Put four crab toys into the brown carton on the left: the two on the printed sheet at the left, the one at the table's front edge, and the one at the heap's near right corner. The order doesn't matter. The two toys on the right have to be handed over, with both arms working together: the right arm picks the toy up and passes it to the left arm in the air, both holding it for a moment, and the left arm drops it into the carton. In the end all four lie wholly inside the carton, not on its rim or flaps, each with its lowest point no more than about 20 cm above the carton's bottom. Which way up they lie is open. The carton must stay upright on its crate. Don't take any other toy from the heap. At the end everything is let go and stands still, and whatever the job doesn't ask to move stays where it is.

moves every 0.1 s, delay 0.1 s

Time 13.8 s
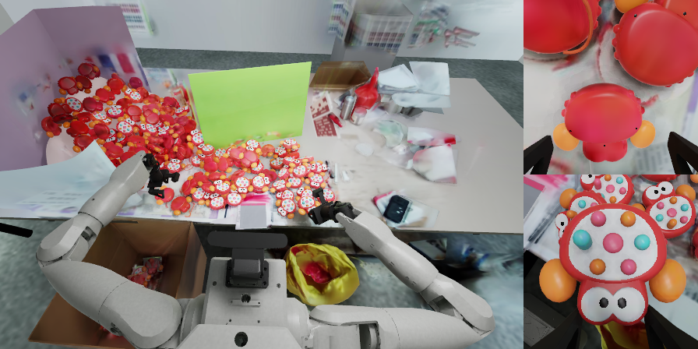C551 R567744390467581548587506549050e655704282 L390756429511599498501498400090e353697325

L504518504
L504523500
L502519499
L501514498
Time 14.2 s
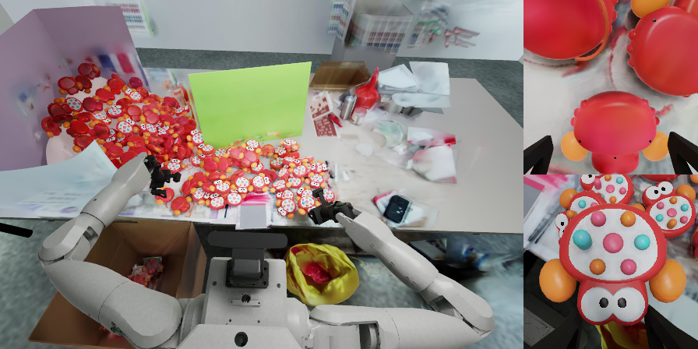C551 R567744390467581548587506549050e655704282 L392761431512599501502501400090e354698326

L500506499
L500503499
L500502499
L500502499
L500502499
L500502499
L500502499
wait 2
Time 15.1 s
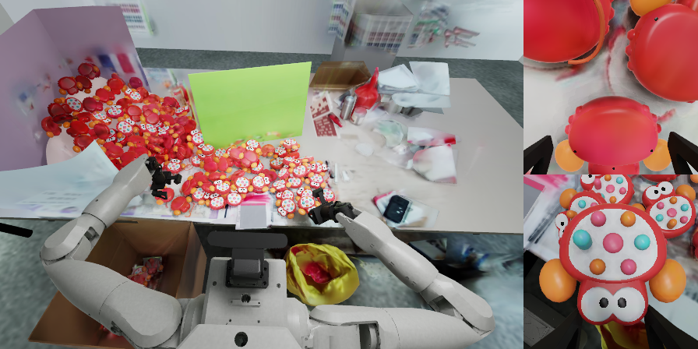C551 R567744390467581548587506549050e655704282 L392762430512599501501500400090e354699326

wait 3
L502503500
L503506499500501500500
L504512499
L504515498
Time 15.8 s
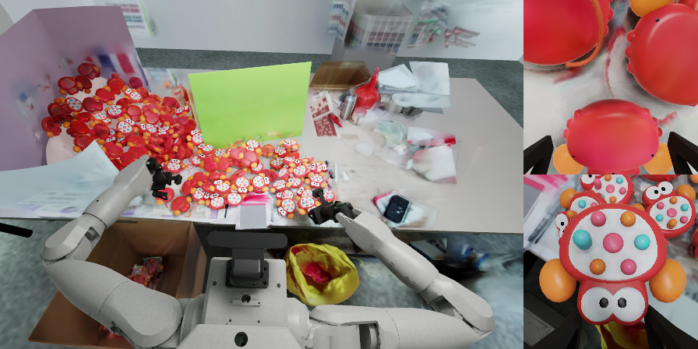C551 R567744390467581548587506549050e655704282 L392764430512599501501501400090e354700326

L503515498
L502513499
L500508500
L500505500
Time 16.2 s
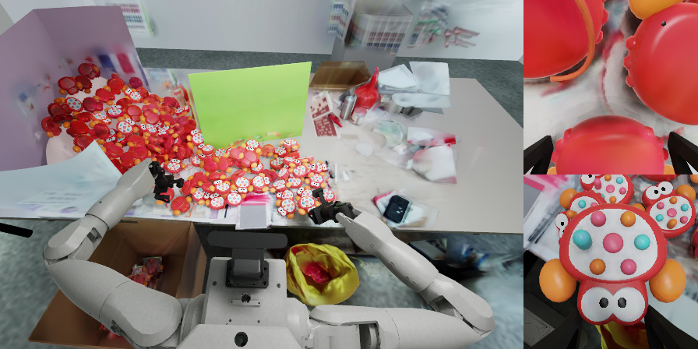C551 R567744390467581548587506549050e655704282 L393769430512599500500500400090e355701326

hold
hold
hold
hold
L500500500500501500477
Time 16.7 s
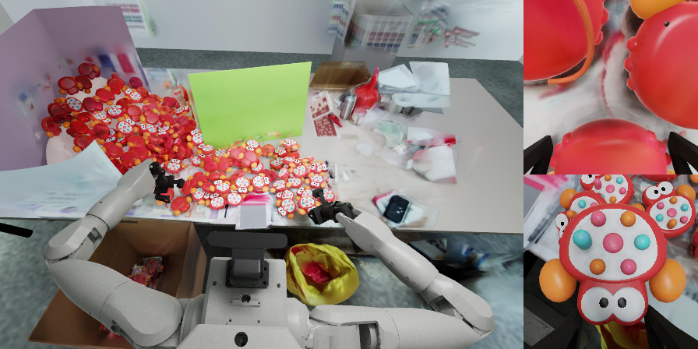C551 R567744390467581548587506549050e655704282 L393769430512599500500500400090e355701326

L500500500500501500477
L500500500500500500478
L500500500500500500478
L500500500500500500478
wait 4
R497500501500499501490 L500492499
R493499501500498502490 L499484499
R482498502500494505490 L497462489501501500490
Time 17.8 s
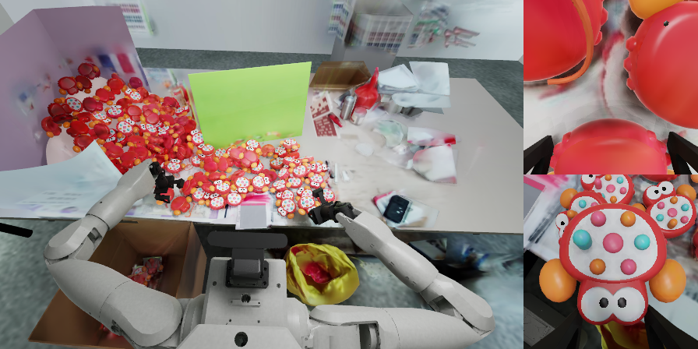C551 R567744390466582547586507550050e655705282 L393769429512599499500499400089e353700325

R473496504500492507490e495510514 L496443479502502499490
R467495506500491509490e493512519 L488438462505502499490
R465492507501490510490 L482446450506502498490
R465487511503489510490 L479463432505502498490e471480425
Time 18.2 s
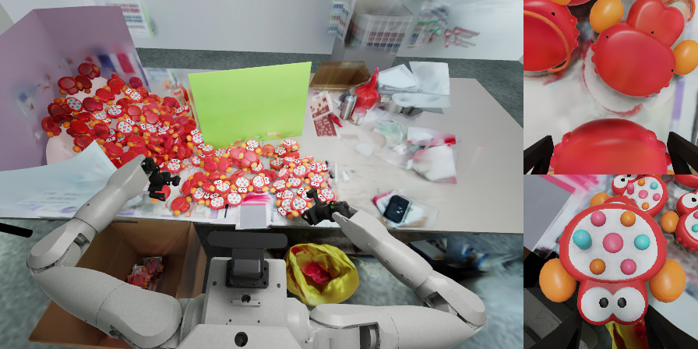C551 R556744390453578541578516560050e653709287 L392749420514599504496505400089e348694315

R466490509502490509490 L480473420504503498490e474480415
R466494507500491509490e491508522 L480480411504504498490e478476404
R465495505500490510490e492503522 L480479403506505498490e482471392
R465491507501489511490 L482483405506505498490e488469391
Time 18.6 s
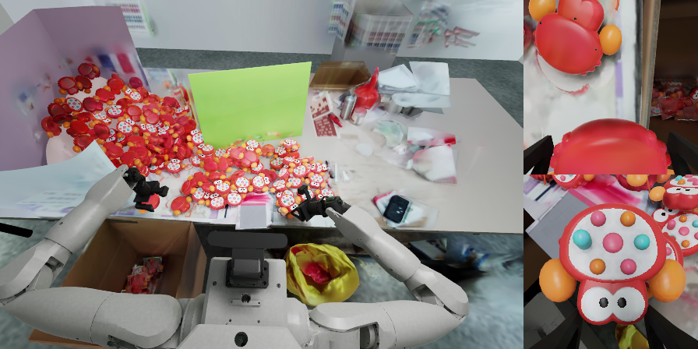C551 R543743391438572533567525570050e649715294 L387745399515599505492506400089e341689294

R478488510503494507490 L485486414506505498490e493471401
R479490510503495506490e494500517 L486493413505505498490e499469401
R484497502501495504490e499492512 L489497420504504498490e503470411
R478493504501493506490 L491503421504505498490e508469411
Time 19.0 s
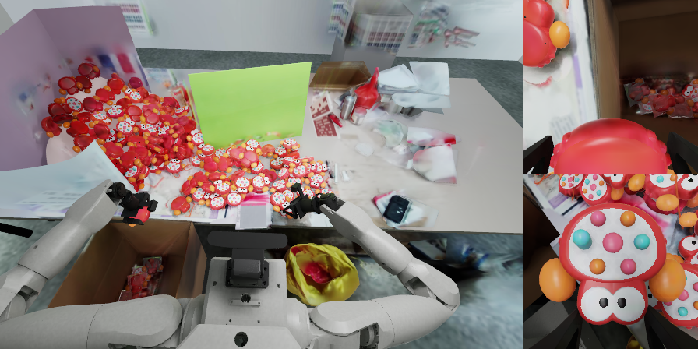C551 R534742392430566527557530576050e647717300 L383743381518598509488511401089e338683273

R488489509502496505490 L494505432504504498490e510472423
R483491509502495506490 L495510431504504498490e514471424
R486497502501496504490e497496511 L496511441503504498490e515475436
R478497502501494506490e494498516 L500529441504505498490e517476442
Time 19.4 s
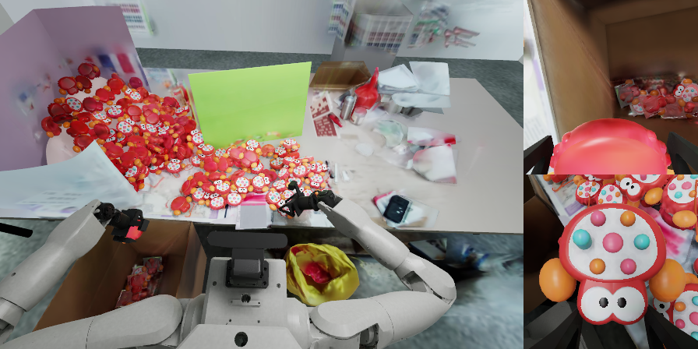C551 R529740395424561524551532580050e645716304 L380745363521597513483517403089e340675252

R475492505501492508490 L502545443505505498490e517477449
R470487509502491510490 L505562451503505498490
R467492508501490510490 L507565465502505498490
R465495504500489510490 L510565482503505498490
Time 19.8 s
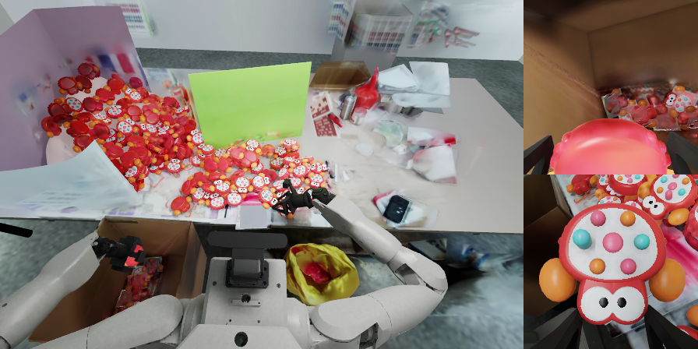C551 R520738397416552515537536586050e641718311 L381768344525595518478523405088e343670239

R466496504501490509490e481507526 L511567489502504497490e489497534
R466494506501491509490e481506526 L509569493501503498490e486501547
R467491506501490509490 L509580493502504498490e485509555
R466489508502490510490 L510597489501504498490e484523564
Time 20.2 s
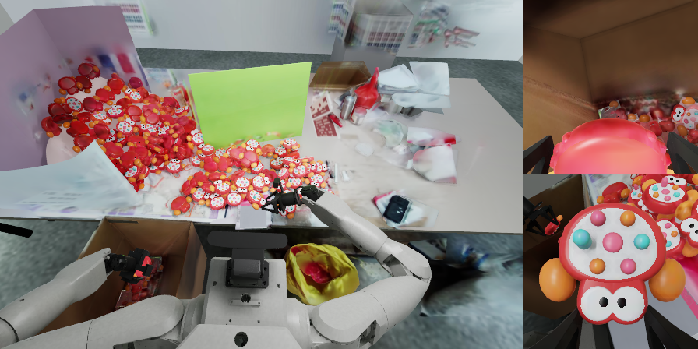C551 R508737398409541502520540590050e634723321 L383786343528594521476528407088e341671248

R464492506501490510490 L512608488500504498490e485537569
R463495504500490509490 L514615488500504498490e488551570
R462496504500489508490 L514621489500503498490e492563570
R461493505500489508490 L515625489500503497490e498574566
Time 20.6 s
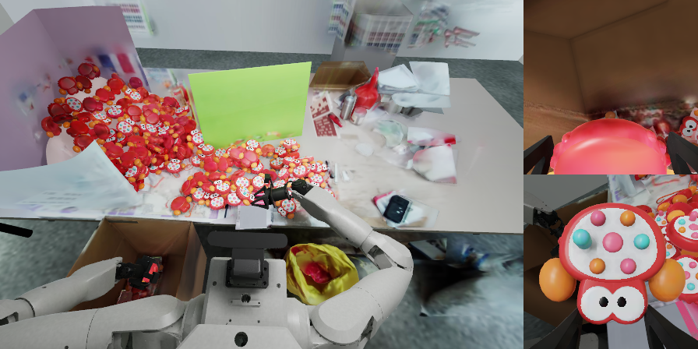C551 R495735400405530489502541591050e624727331 L384810343529593521474529408088e338679263

R460491506501489509490 L515627489500503497490e504584561
R460491505501489509490 L515628491500503498490e510591554
R460493505500490508490 L515629494501502498490e517597548
R466495504500492507490 L515623493e521596539
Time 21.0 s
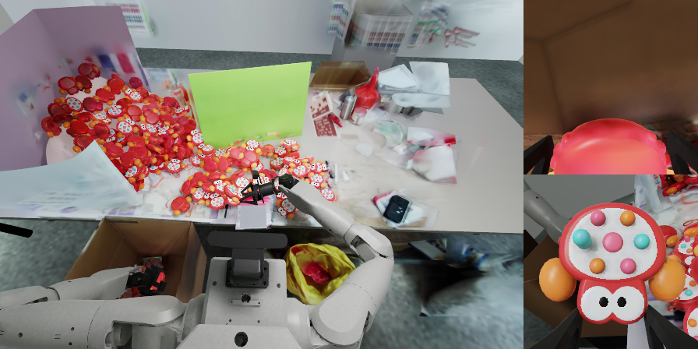C551 R481733403405519476485540590050e611731341 L385835343531593521473530409088e339695276

R472494502501493506490e468510515 L515618489e525594531
R483496501501495504490e479507508 L516598487e523579522
R490497501500497503490 L515576489e520563514
R496499500 L512550491e515543507
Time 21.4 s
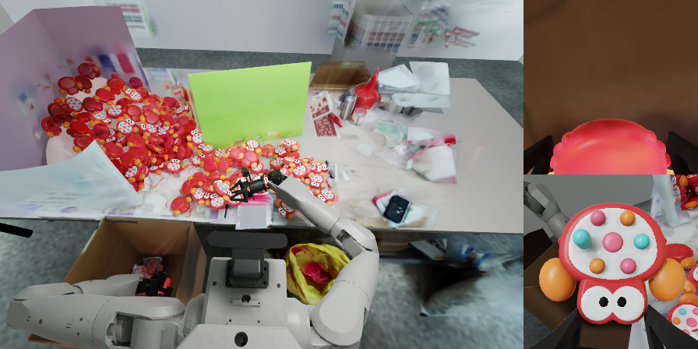C551 R472731403406514468475537589050e602733346 L386860342531592522472531409088e343712283

L509526492e508522502
L506506497
L497498501
L496496506
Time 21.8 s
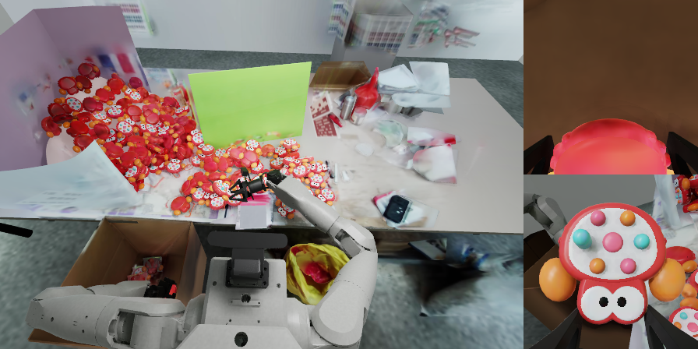C551 R472731404406513468475537589050e601733346 L390868337533592519472529408088e346720285

L497497505
L498497506
L499498505
L499499502
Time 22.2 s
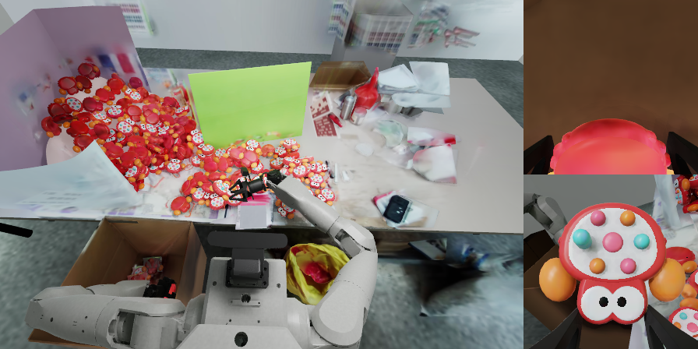C551 R472731404406513468475537589050e601733346 L390867339533592520472530409088e346720285

hold
hold
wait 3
L500493500500501500514
L500486500
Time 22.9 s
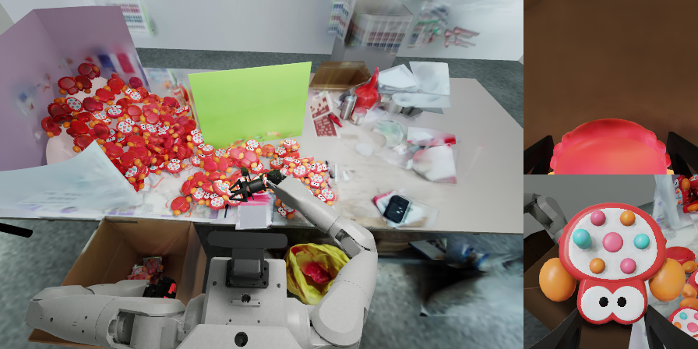C551 R472731404406513468475537589050e601733346 L389867339533592520472530409088e345718284

L500463502
L501445505
L500430508500501500500
L497428509
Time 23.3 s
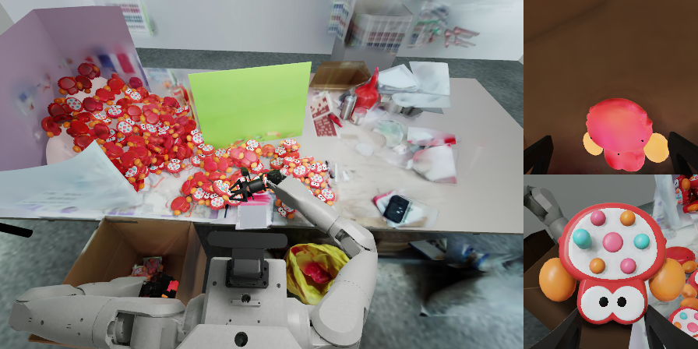C551 R472731404406513468475537589050e601733346 L391849340534592519470530409090e341707281

L498452506501501501500
L502452506501502500500
L505443507500503500500
L514428509501504499500
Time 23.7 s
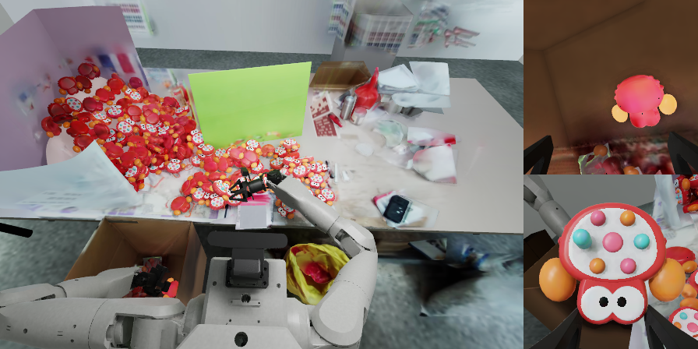C551 R472731404406513468475537589050e601733346 L393828341535592518467529410090e338690275

L505423517503503500500
L506426517503504501500
L509429514502505500500e503455487
L515429516502506499500e504458490
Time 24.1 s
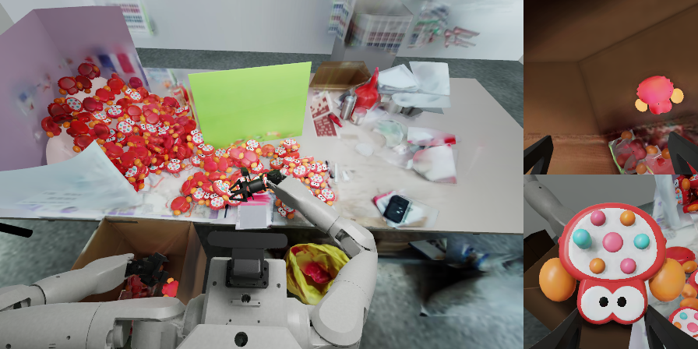C551 R472731404406513468475537589050e601733346 L395798350535591521462534414090e338674269

L516429514501506499500e505461490
L520433510501507499500
L517436515502506500500
L520435524504507500500
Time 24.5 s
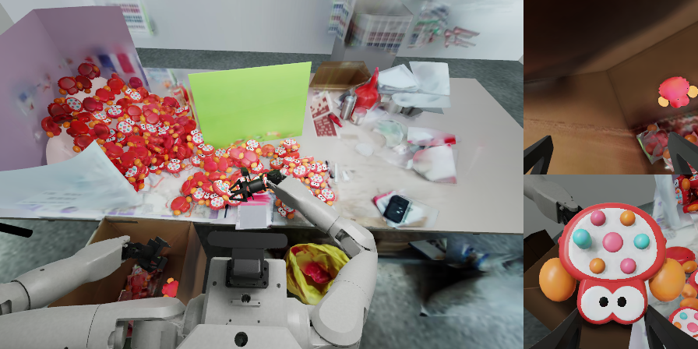C551 R472731404406513468475537589050e601733346 L402772355538591519456535418090e339662266

L524434528505508499500
L526438527504508499500
L529440529505508499500
L534443532506509498500
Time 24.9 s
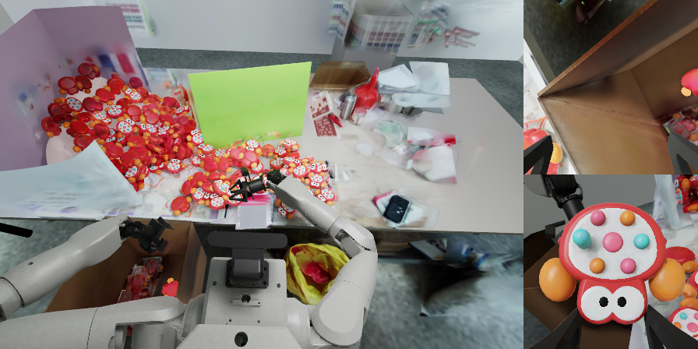C551 R472731404406513468475537589050e601733346 L411746367539590521448541425090e339662266

L537446532506510498500
L536454532505509498500
L526471523503506497500
L523477521503505497500
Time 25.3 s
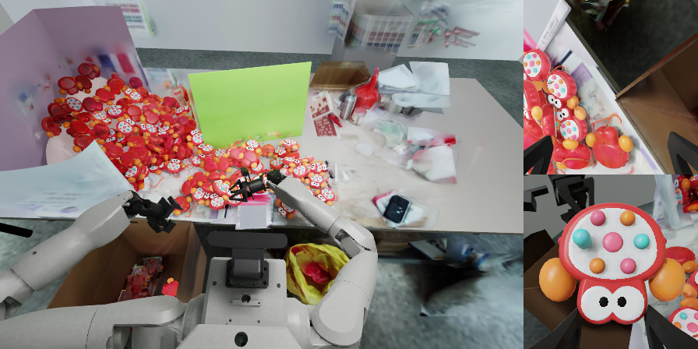C551 R472731404406513468475537589050e601733346 L425727378545587523440548436090e338672276

L519480516502504499500
L521477521503504499500
L524479521503505498500
L525480522503505498500
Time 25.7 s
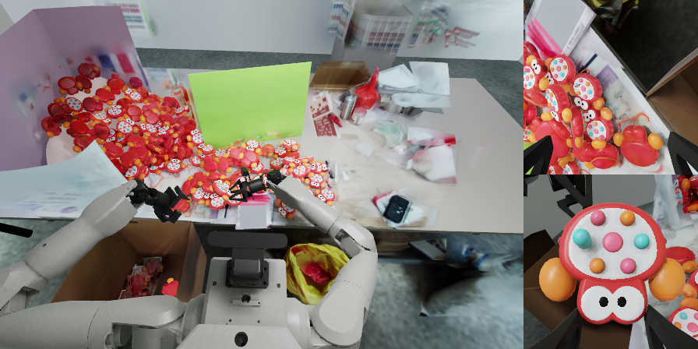C551 R472731404406513468475537589050e601733346 L431720384546586522437549440090e339684287

L526478522504505498500
L525480521504504498500
L527481521504504498500
L535477529505506499500e527547560
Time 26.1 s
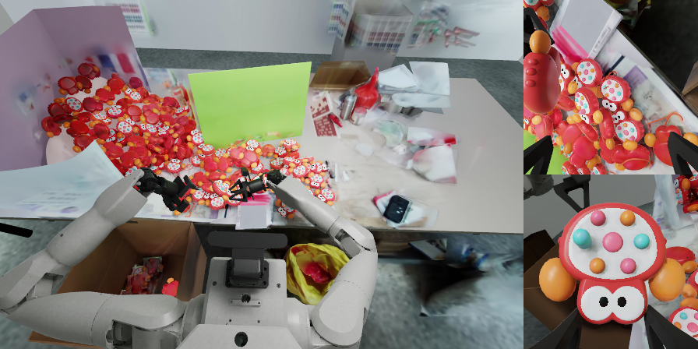C551 R472731404406513468475537589050e601733346 L440713392548585524434552446090e343697302

L540478530505506498500e532545564
L544481531504506498500e536539564
L538487524502505499500e530527552
L530490516501504499500e522516538
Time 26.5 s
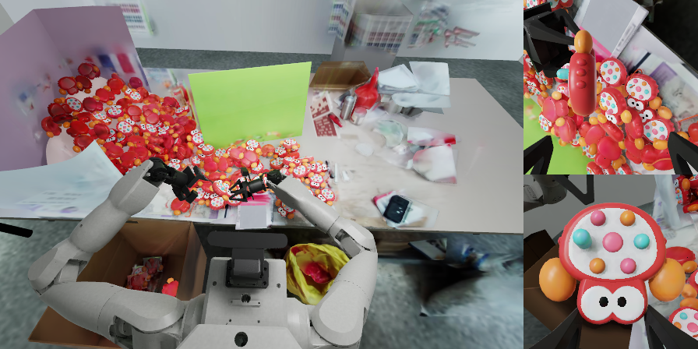C551 R472731404406513468475537589050e601733346 L450707400550583525432555452090e351707316

L518493508
L506497502
L498500500
hold
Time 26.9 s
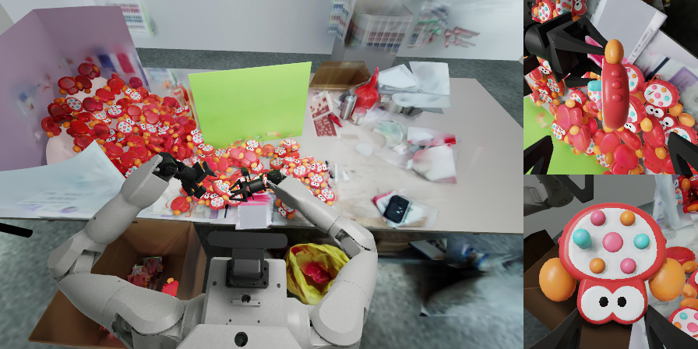C551 R472731404406513468475537589050e601733346 L456706402552582524431557454090e356711324

hold
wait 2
L504507501500500500479
L508514502500500500479
L514524504500500500489
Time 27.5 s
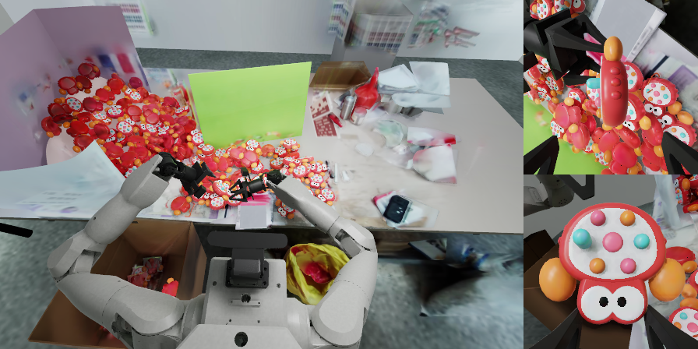C551 R472731404406513468475537589050e601733346 L455707403550583525431556454066e356712324

L518530505
L520531504
L518525505
L512515504
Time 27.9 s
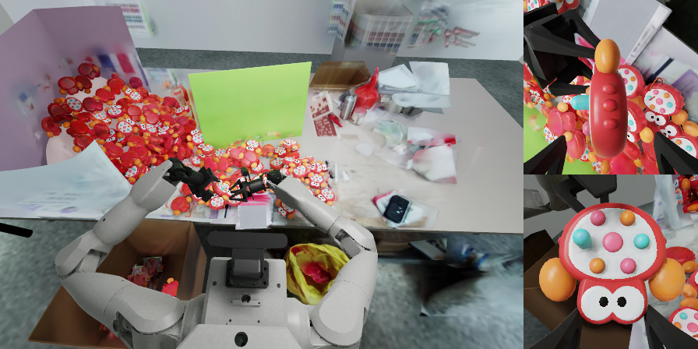C551 R472731404406513468475537589050e601733346 L461717405550583525431556454068e358715325

L508509502
L504505501
L502503501
L501502501
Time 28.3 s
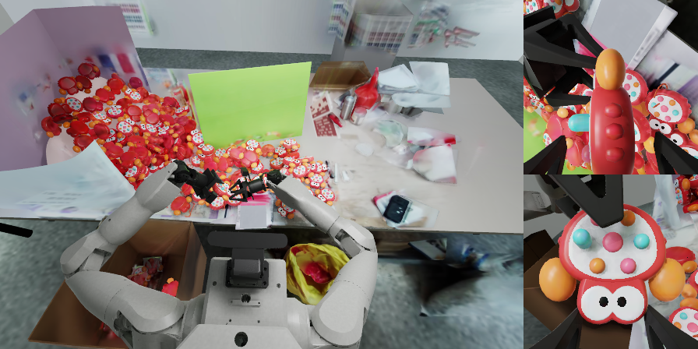C551 R472731404406513468475537589050e601733346 L463719405551583525431556454068e360717326

hold
hold
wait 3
L500500500500500500460
L500500500500500500460
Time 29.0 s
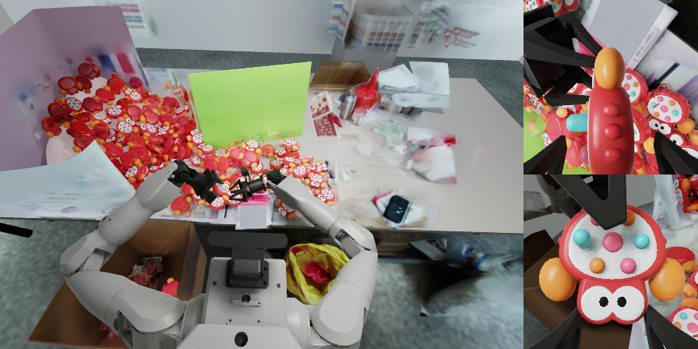C551 R472731404406513468475537589050e601733346 L463719405551583525431556454055e360717326

L500500500500500500461
L500500499500500501481
L500500500500500500482
L500500500500500500482
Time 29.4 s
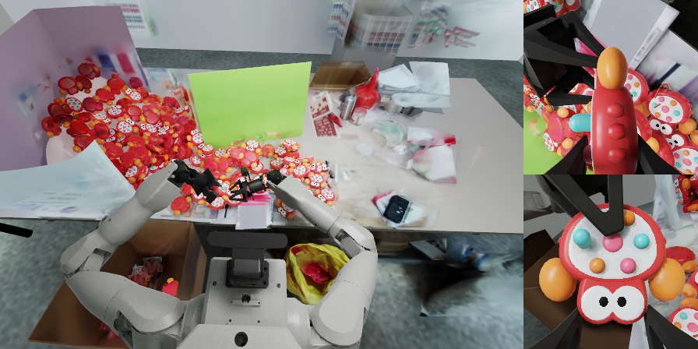C551 R472731404406513468475537589050e601733346 L464719406551582525431556454034e360717326

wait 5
R499500500500500500525
R500500500500500500525
R500500500500500500519
hold
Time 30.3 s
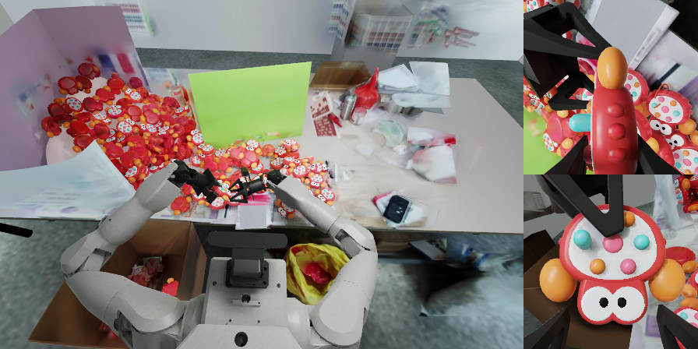C551 R472731404406513468475537589072e601733346 L464719406551582525431556454034e360717326

hold
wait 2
R510502503
R521504505501500499500
R544510511505498493500 L497495498
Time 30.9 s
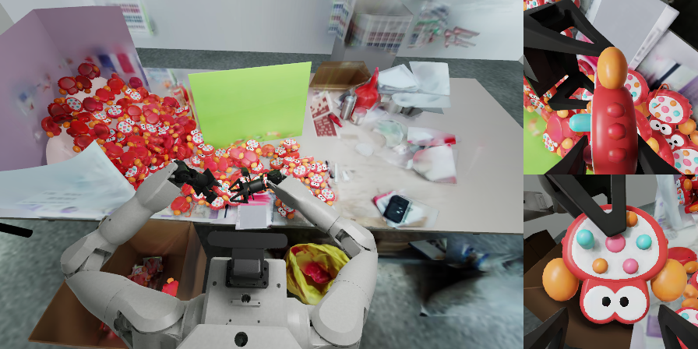C551 R474731403406512467473537589072e604731346 L464719406551582525431556454034e359717326

R562514516509497488500 L493491496
R565511519514496484500 L474487489499498503490
R560503518516495483500e526470498 L456483483498497506490
R550500514516494482500e519471500 L438493476496495510490
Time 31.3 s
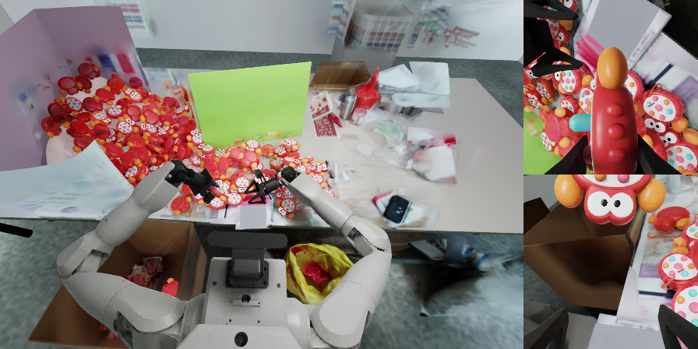C551 R499739407414537465475529592072e613723344 L456716402548584523430553452034e356713321

R544502510515494483500 L431506472494494512490
R541503507515493483500 L430519465492493513490e468458439
R542501508515493483500 L428528460491493514490e470452432
R543498509515493482500 L426536454490493514490e472443426
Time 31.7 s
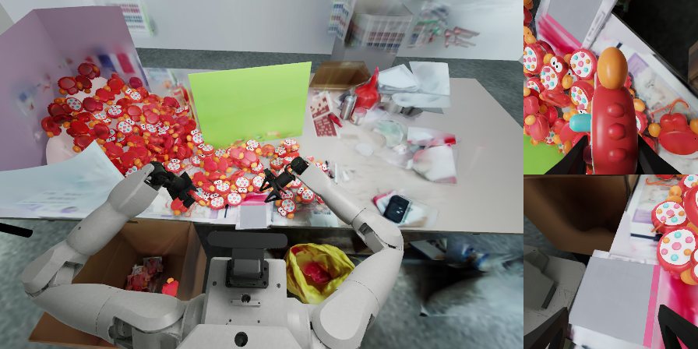C551 R514741409431563466470518594072e620712343 L435718394535591521428541444034e346701306

R546498511515493482500 L423542449489492515490e476432422
R545498510515493483500 L426547447489492514490e482429424
R527497506509496490500 L437540454491494512490e488438436
R528498505508496489500 L437541453492493511490e492435438
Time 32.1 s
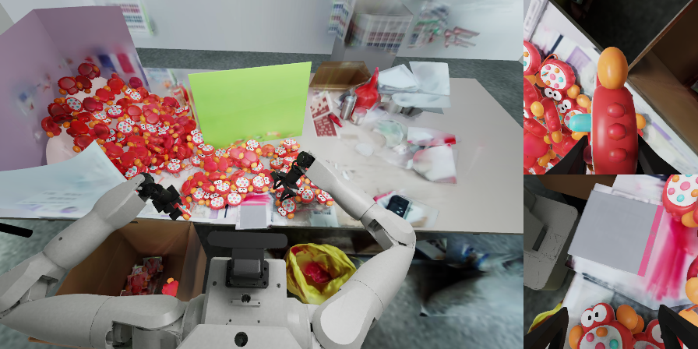C551 R531741413450582474465509593072e625703342 L419728385524596517428529438034e340688290

R519500504506497493500 L448538459492495510490e496447452
R529502505509495489500e510479495 L449549456491495510490e499449457
R540501507511493486500e513474493 L449557455491495510490e502454464
R555500513515493481500 L454566457492495509490e503467475
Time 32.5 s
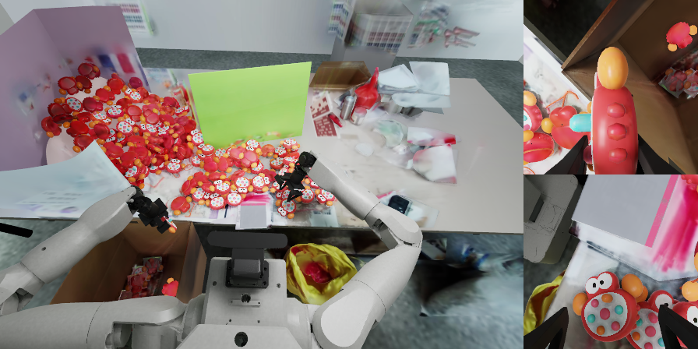C551 R541745412466592478458506591072e628697340 L402744373513599511429517431034e338674277

R557498515515493482500 L462567463492496507490
R558504514515493482500 L474564476495497504490
R558513511513492482500 L482567483496497503490
R555518510512492483500 L484570488497497503490
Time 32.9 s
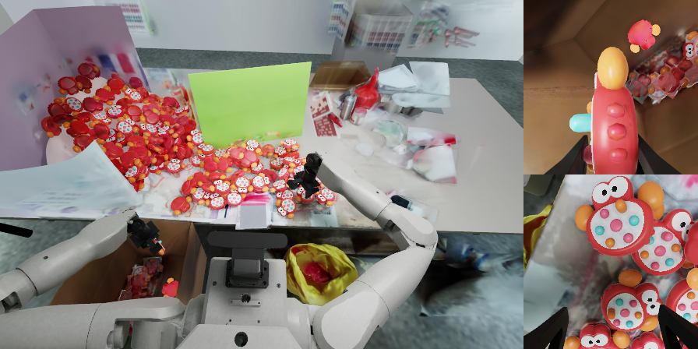C551 R564745419494600496450500586072e634691335 L388770362503600504432505427034e338671274

R554523510512493484500 L490574491497498501490
R542521508510494487500 L494574496498498500490
R533519505507495489500 L496575499498498500490
R519512503505497494500e505511492 L499575501
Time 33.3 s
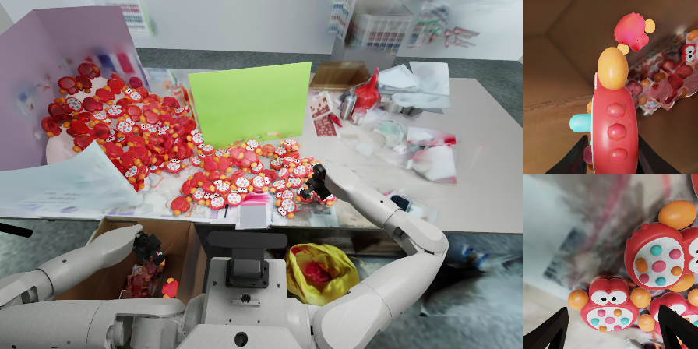C551 R583755421514599509443501582072e638691329 L384798361501600502434502425034e338686279

R509506502503498497500e503512494 L500576503499499500490
R503506498 L501574504
R502507497 L503547502
R500503498 L503546502
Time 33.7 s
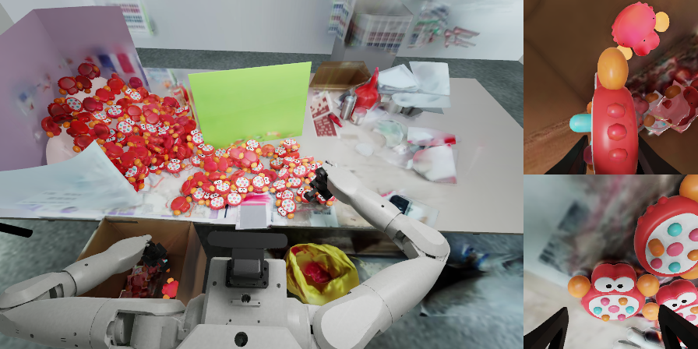C551 R585755422516598513441499581072e639693327 L383825362500600501434501425034e341703284

L501530502
L494538503e510532501
L502545501e513538501
L501544496e512535501
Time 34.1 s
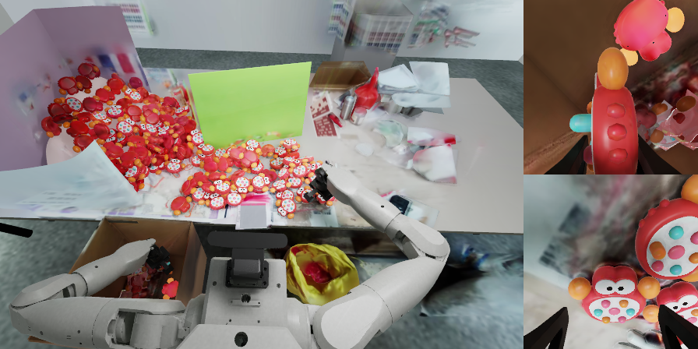C551 R585755422516598513441499581072e639694327 L381835367500600504434503425034e344714286

L504535488
L507513492
L500502500
L496497506
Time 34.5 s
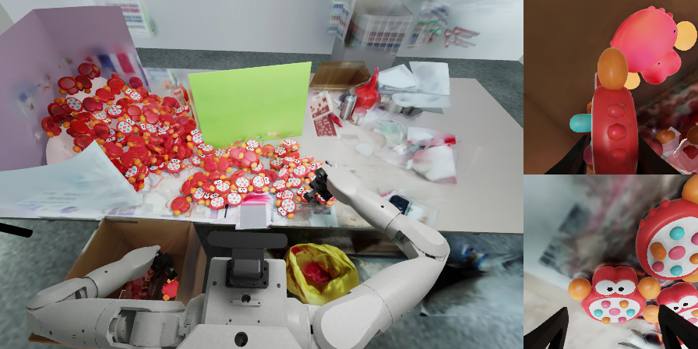C551 R585756422516598513441499581072e639694327 L384846361501600499434501425034e347722286

L497498503
L498499501
L498499502
L498499502
L499499501
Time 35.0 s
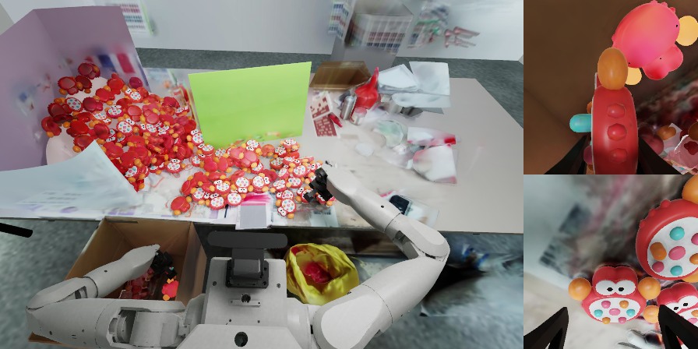C551 R585756422516598513441499581072e639694327 L383846362501600500434501424034e347722286

hold
hold
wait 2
R500500500500500500489 L500492500500499501540
R500500500500500500489 L500485500501499500540
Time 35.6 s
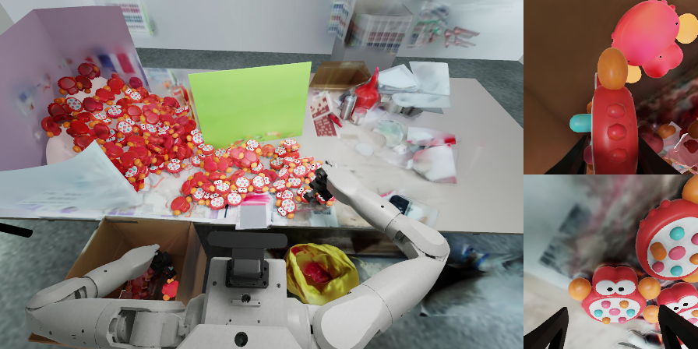C551 R585756422516598513441499581069e639694327 L383845362501600500435501424041e346719285

R500500500500500500493 L499462501501499499533
L497444499501499499513
L494432499
L492431499502499501500
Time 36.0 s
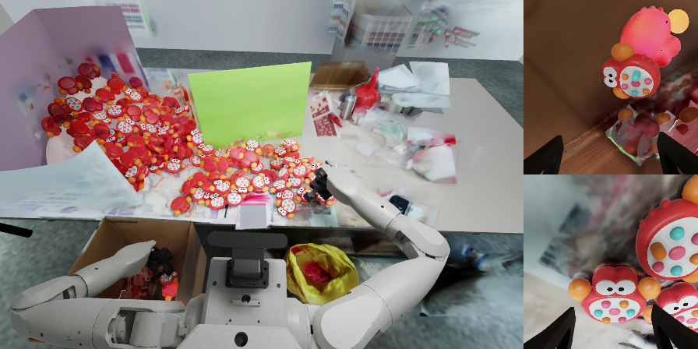C551 R585756422516598513441499581061e639694327 L384827363503600502435504424074e342708284

L495456498
L496456497
L498448497500499499500
L503460496
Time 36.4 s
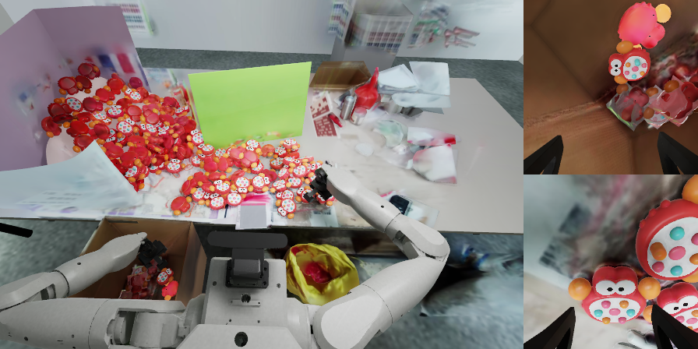C551 R585756422516598513441499581061e639694327 L384807361505600503436505423074e339691281

L493452503502499501500
L494443500
L502432497
L495426503501499502500
